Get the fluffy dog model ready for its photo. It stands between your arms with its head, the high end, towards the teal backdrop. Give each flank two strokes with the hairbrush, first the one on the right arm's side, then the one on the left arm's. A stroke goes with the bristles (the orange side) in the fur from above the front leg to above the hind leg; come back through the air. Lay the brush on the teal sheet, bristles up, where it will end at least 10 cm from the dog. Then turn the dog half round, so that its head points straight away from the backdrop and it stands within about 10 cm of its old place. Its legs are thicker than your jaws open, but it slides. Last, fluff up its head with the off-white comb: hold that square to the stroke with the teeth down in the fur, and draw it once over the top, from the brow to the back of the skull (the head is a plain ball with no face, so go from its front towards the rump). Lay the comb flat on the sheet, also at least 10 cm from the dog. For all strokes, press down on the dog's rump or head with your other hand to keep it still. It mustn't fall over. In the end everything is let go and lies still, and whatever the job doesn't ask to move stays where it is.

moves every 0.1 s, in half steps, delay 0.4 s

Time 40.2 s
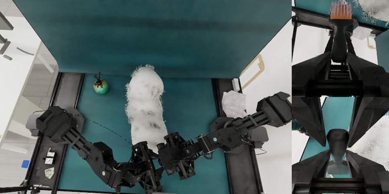C564 R518676268453587485467499594022 L515665266564573522468499595022

L504514504
R498496502 L504514504
L504512504
L504512504
L504512504
L504514504
L504514504
R498498500500500502521 L504512504
R498498500500500502521 L504512504
R500498500500500500516 L504512504
R509506491 L498488496
R511510489 L493484490
R509510491 L493484488
R507508489 L493484490
R520482497 L495486490
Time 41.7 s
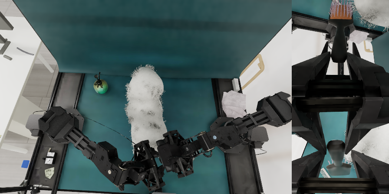C564 R516674269451586485469499595042 L516669268561575525465498594022

R530458504 L496486496
R533440508 L481470489473488494490
R531440510 L465452482447476490490
R523458506 L447450488434466497490
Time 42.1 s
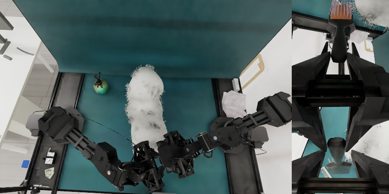C564 R518674269452587486469499595042 L516669267561575524466498594022

R516470503 L436464497432460507490
R501490508504492506500 L429486515437454518490
R489498515507486510500 L424500531442450526490
R481508521509484511493 L421510550448446534490
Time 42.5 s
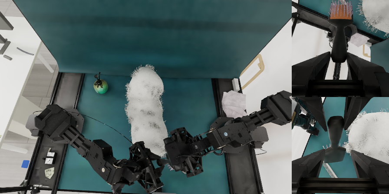C564 R523666270453587486469499595042 L512664265563576516457517588022

R478518530511486509493 L418518558453442537490
R478520532513486509492 L414524562459440543490
R480520529513484509495 L412528564465440547490
R480520527511484509494 L413530570471438548490
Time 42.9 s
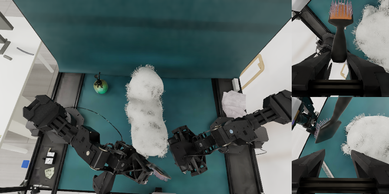C564 R523663271450585484462495592041 L499660266553585501432542561022

R480520527511486509500 L415530572473436548490
R480518529511486509494 L417530574479434548490
R480520527513486509495 L421528576481432547490
R480522529513486509493 L425526577487430547490
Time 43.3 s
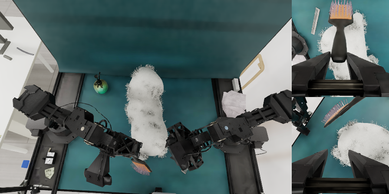C564 R520666274447583485453485587031 L484662277532595495408533520022

R480522527513486509495 L434524581489430545490
R482520529511486509494 L444522582493428543490
R482520527511486509500 L450522584497426540490
R482518527511488511494 L460520587501424536490
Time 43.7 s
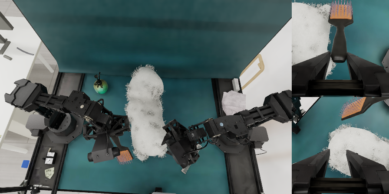C564 R516668278443581485445476580023 L469664291510599491403508476022

R482520527513488511495 L468520588502424534490
R482520527513488509494 L481518594506424528490
R482522527513488509500 L489518599510424525490
R480522529513488509500 L498518608515422519490
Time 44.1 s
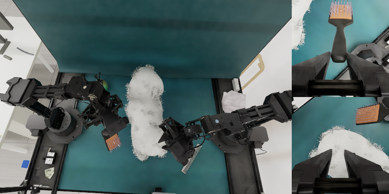C564 R513670282439578485439466571016 L459666306493599489425487435022

R482522527513488509500 L502520616517422517490
R482522527513488509492 L509522626521422515490
R482522525511488509492 L514518635525424510490
R487518521506494506500 L512514591517452507490
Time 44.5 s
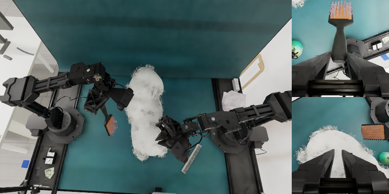C564 R510672285435574485435455562008 L455666323486598490466485407022

R493514513 L509514543504478506490
R499514508 L511512511498496504490
R498514506 L510512505
R498512506 L510512503
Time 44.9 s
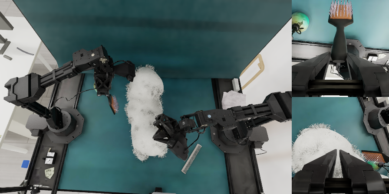C564 R507674288431571485433446551000 L455668343485599497512499401022

R500510506 L510512503
R498510506 L508510503
R498506504 L502504502
R498506504
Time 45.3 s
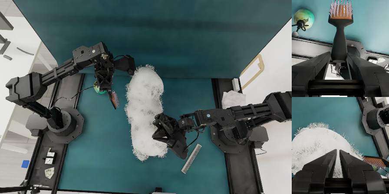C564 R507675289430570485434445551000 L455668346484599498517501401022

hold
hold
hold
hold
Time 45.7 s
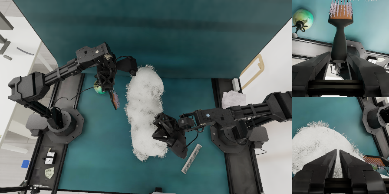C564 R507675290431570485434445551000 L456669347483598497517500401022

hold
R498522500
R500542500
R500544500500500498500
R498540500
R498532500
R500528500
R500524500 L518500499502500498490
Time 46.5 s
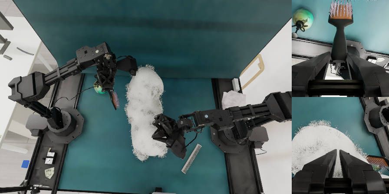C564 R507680290431571485434446551000 L456669347483598497517500401022

R502528500 L534496500504500496490
R504526500 L546494495504502494490
R504524502502500494500 L551492488505504492490
R504522502502500494500 L543494455504504494490
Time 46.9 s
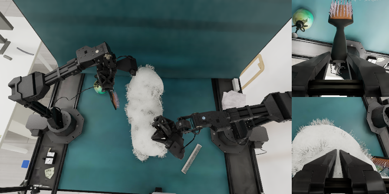C564 R506684290430570485434446552000 L456669347483598497517500401022

R504522502502500494500 L533496422504502494490
R504522502502500494500 L527496398502504494490
R504522502502500494500 L524498390500506494490
R504522502502500494500 L520498392500504494490
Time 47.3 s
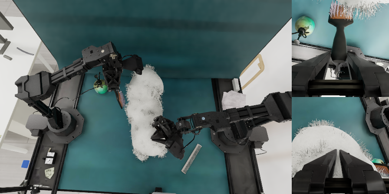C564 R506684290429569485435445552000 L463669347486599499518501402022

R504522502502500494500 L519498394500502494490
R504522502502500494500 L523496396502504494490
R504520502502500494500 L525498396502504494490
R504520502502500494500 L525498394500504494490
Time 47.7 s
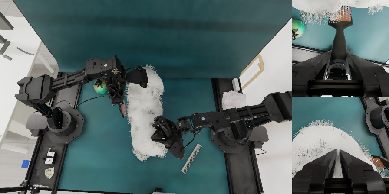C564 R506684290429569485435445552000 L468669331487599500518503402023

R504520502502500494500 L523496394499504492490
R504520502502500494500 L523496394499504492490
R504520502502500494500 L521496394499504492490
R506522502501500492500 L521496394499504492490
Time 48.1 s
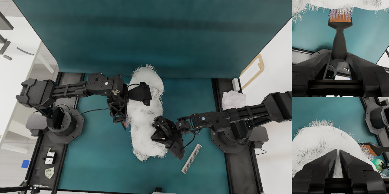C564 R506684290429569485435445552000 L471669314489599501518503402022

R506522502501500492500 L519496396502502494490
R504522502502500494500 L519494396502502494490
R504520502502500494500 L517494397502504494490
R504520502502500494500 L485494423500502494490
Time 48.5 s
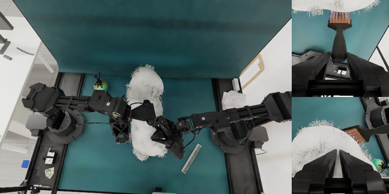C564 R506684290429569485435445552000 L475669296492600501518503402022

R506522502501500492500 L450494449500502494490
R504520502502500494500 L441492520
R504522502502500494500 L438484581
R504522502502500494500 L451486626
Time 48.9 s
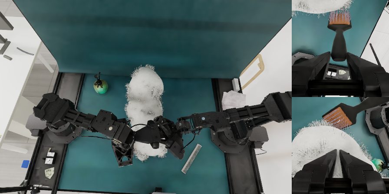C564 R506684290429569485435445552000 L478669278494600502517503402022

R504520502502500494500 L462490647500496498490
R506522502501500492500 L466494649
R504520502502500494500 L464496643
R504522502502500494500 L464498641
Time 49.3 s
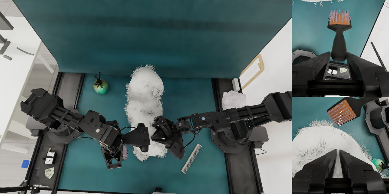C564 R506684290429569485435445552000 L470669281495600502515502401022

R504522502502500494500 L464498641500500502490
R506522502501500492500 L464500641
R506522502501500492500 L462500641
R504520502502500494500 L462500639
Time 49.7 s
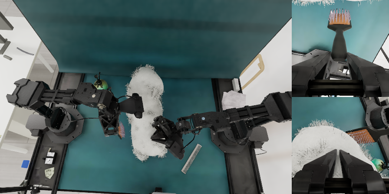C564 R506684290429569485435445552000 L465668307495600501516502401022

R504522502502500494500 L464500637
R504520502502500494500 L474502586
R504520502502500494500 L487502537
R506522502501500492500
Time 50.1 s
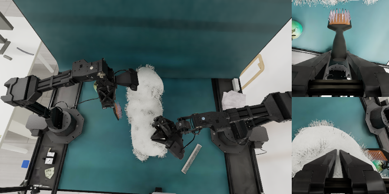C564 R506684290429569485435445552000 L461668333495600501515501401022

R506522502501500492500 L500502494
R504520502502500494500 L498502494
R504520502502500494500 L498502494
R504520502502500494500 L498502496
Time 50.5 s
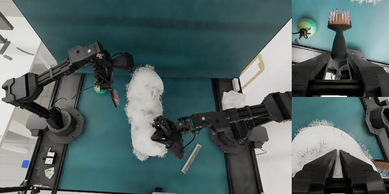C564 R506684290429569485435445552000 L457668348495600501518502402022

R504520502502500494500 L498502494
R504520502502500494500
R506522502501500492500
R504520502502500494500
R504522502502500494500
R504520502502500494500
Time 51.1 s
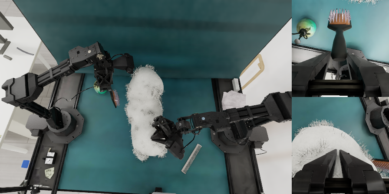C564 R506684290429569485435445552000 L457668347495600501517502401022

R504520502502500494500 L518498501500500496490
R506522502501500492500 L536498499497500492490
R506522502501500492500 L551498488497500488490
R504520502502500494500 L556500476497500488490
R504520502502500494500 L546498445499498490490
R504520502502500494500 L536498417500498494490
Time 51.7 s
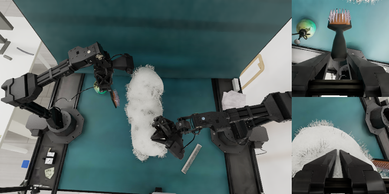C564 R506684290429569485435445552000 L458668347496600501516501401022

R504520502502500494500 L531498400
R504520502502500494500 L529498396500502494490
R504520502502500494500 L529498398502502494490
R504520502502500494500 L529498400502500494490
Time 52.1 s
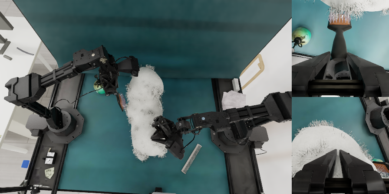C564 R506684290429569485435445552000 L464668341501600500517500402022

R504520502502500494500 L531498400502500494490
R504520502502500494500 L533498401500500494490
R504520502502500494500 L533496401499500492490
R504520502502500494500 L533496399501500492490
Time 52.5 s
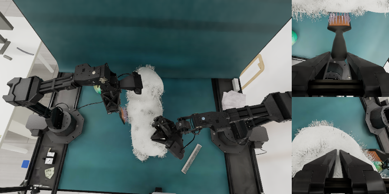C564 R506685290429569485435445552000 L468668322502600500517499401022

R504520502502500494500 L533496399501500492490
R504518502502500494500 L535498399501500492490
R504520502502500494500 L533496399501500492490
R504520502502500494500 L531496400501500492490
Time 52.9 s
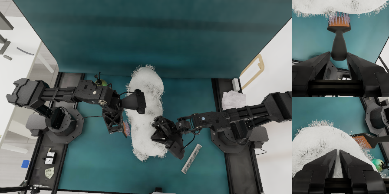C564 R506685290429569485435445552000 L472669304504600500517499401022

R504520502502500494500 L512494411502500494490
R504518502502500494500 L494494422500498494490
R504520502502500494500 L463508459507482491490
R504520502502500494500 L439524490517468489490
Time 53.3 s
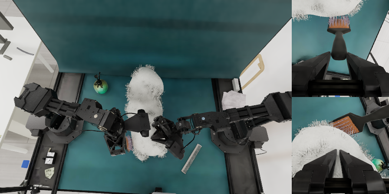C564 R506685290429569485435445552000 L476669286507600501516500401022

R496490500502500494500 L430542525529450484490
R486460497502500494500 L431554547535440481490
R511436511487508491500 L436564563541436479490
R536420524473518492500 L439570570544438477490
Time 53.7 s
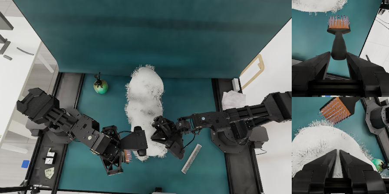C564 R506685290429569485435445552000 L472671274510599505522502403022

R574438551457532491500 L439572574546440473490
R599456565449538490500 L439572576548440471490
R604492575445544486500 L441572578548442469490
R596516579447548484500 L442572580550444466490
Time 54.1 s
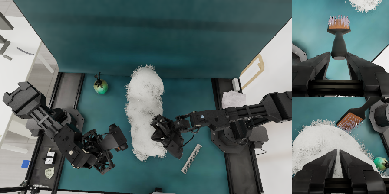C564 R507682291435574484432452555000 L460681281513594530558517420022

R578536581447550484500 L440574582550444464490
R564544582447552486500 L438574583550446464490
R546554585449554486500 L434580585550446464490
R532558584449554488500 L430584585550444466490
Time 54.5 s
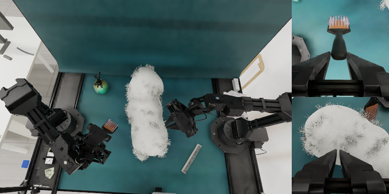C564 R523678303437575478446478581000 L448695293512580559586521454022

R518564585447552490500 L454554557535466481490
R506570588447552492500 L478524530520486497490
R494576589445554494500 L493506513510496501490
R484576587446552496500 L497504508506496502490
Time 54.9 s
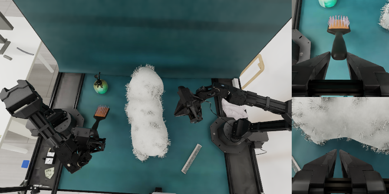C564 R533688319437574476475511596000 L437709307503559581600505493022

R468582584446552496500 L499502508506498502490
R458588581446552496500 L499502508508498501490
R467558548464532499500 L498500506506498502490
R481520521484514501500 L500500506
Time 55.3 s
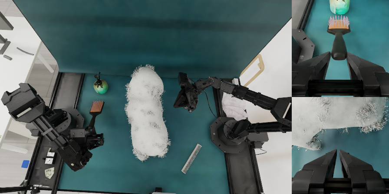C564 R535701336433570474509542590000 L433714311498552586600499503022

R490494505
R492490501
R494488502
R492488501
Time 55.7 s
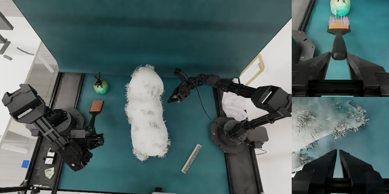C564 R530715347429565474533564570000 L433714311497550587600500503022

R494490500
R496492500
R498496500
R498496500
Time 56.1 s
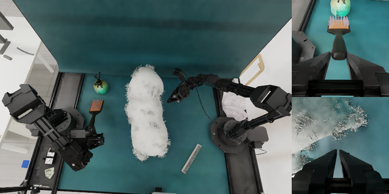C564 R530715347429565474533565569000 L433714312497549587600500504022

hold
hold
hold
L500518498
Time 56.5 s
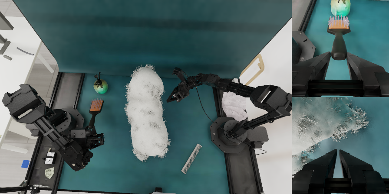C564 R529714348428564474533565569000 L433714312497549587600500504022

L502538498
L501554490
L499560484
L498564476
L498564470
L498566466
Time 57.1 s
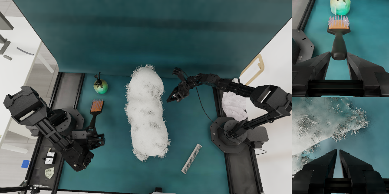C564 R529714348428564474533565569000 L433718312497549587600500504022

L500568466
L502570466494502498490
L502568468494502498490
L502568470494502498490
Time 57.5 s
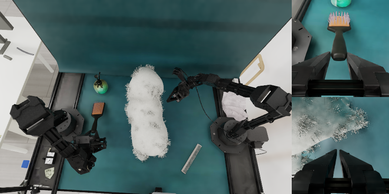C564 R529714348428564474533565569000 L433728309496547588600500505023

L502568472494502498490
L502552476494502498490
L501536480494502498490
L501520484494502498490
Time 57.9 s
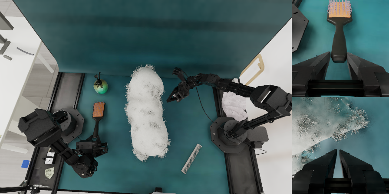C564 R529714348428564474533565569000 L433740306496547588600500504023

L501512484494500498490
L501508486494500498521
L501506486494502498521
L501504486494500498517
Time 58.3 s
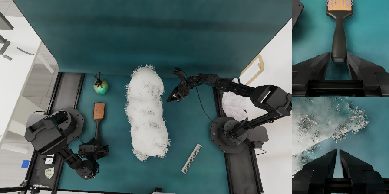C564 R529714348428564474533565569000 L433748305496547588600500504023

L499502488
L501502488
L499502490
L500500494
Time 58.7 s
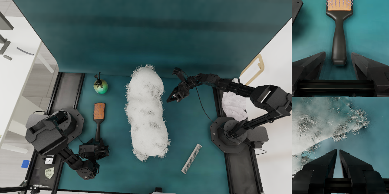C564 R529714348428564474533565569000 L433749304496548588600500504041

L501468480
L503436464
L518398465496512504500
L528376476493524513500
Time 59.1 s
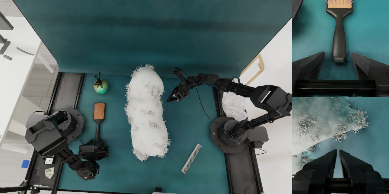C564 R529714348428564474533565569000 L433750303496549587600500504043

L555398486488542523489
L576428491484558531489
L590450492482566533486
L596456493482566533491
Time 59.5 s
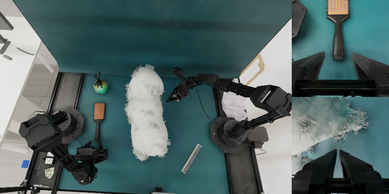C564 R529714348428564474533565569000 L435738298499550587600503500043

L596458491482568529488
L595456489484568527492
L593456489486570525489
L593456489486572523492
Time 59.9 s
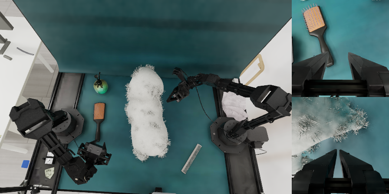C564 R529714348428564474533565569000 L446726296517559579590524463027

L591456488485574521487
L593456485485574519491
L564466491488544507500
L534476498492516499500
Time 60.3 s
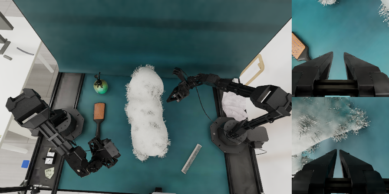C564 R529714348428564474533565569000 L461720294534572561557537426011

L516484497496504494500
L512484497496502494500
L512486497496500494500
L512486499
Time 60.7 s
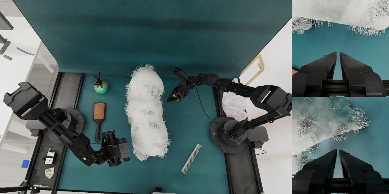C564 R529714348428564474533565569000 L472716292543580542521537409000

L508488499
L506492500
L504496502
L502498504
